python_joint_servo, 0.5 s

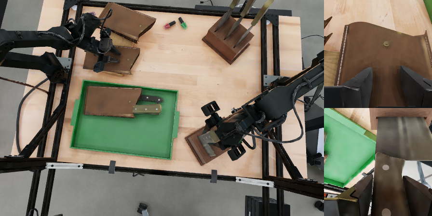R joints 39 88 84 -53 2 -177, -230 -148 227, -28 44 -85, -83 -56 -2, 30. L joints 41 64 18 -7 30 33, 94 212 58, -3 -73 -68, -100 5 0, 28. Camera -298 0 967, 20 1 -98, 8 -100 1
right.servo_j([0.673, 1.541, 1.463, -0.931, 0.031, -3.090])
right.gripper.move(0.030)
left.servo_j([0.712, 1.111, 0.319, -0.117, 0.515, 0.578])
left.gripper.move(0.028)

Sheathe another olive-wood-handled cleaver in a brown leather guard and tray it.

right.servo_j([0.670, 1.560, 1.551, -1.008, 0.026, -3.091])
right.gripper.move(0.000)
left.servo_j([0.711, 1.113, 0.320, -0.125, 0.508, 0.572])
